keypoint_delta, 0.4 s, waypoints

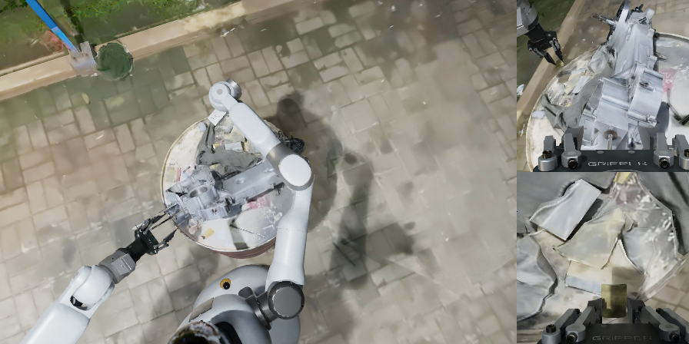R -72 1301 588, 12 98 18, -72 -4 69, 25. L -282 1112 144, 49 60 63, 54 37 -76, 59. Camera 1386, 0 96 27, 100 0 0

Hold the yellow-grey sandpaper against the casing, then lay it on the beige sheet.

R486548513507497503521500496 L498496502502501499496497504
